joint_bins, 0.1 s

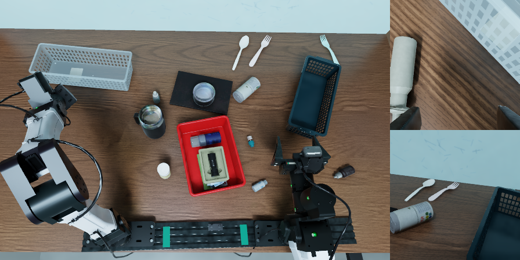R joints 4 0 1 -4 5 -6, 241 -249 188, 100 -2 -4, -1 -99 11, 92. L joints 27 104 64 -9 0 -16, 412 469 107, 59 32 -74, 63 -76 18, 48. Camera 4 45 891, 36 -2 -93, -1 -100 2

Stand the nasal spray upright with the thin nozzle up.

128 128 128 128 128 128 255 131 132 120 145 128 135 134
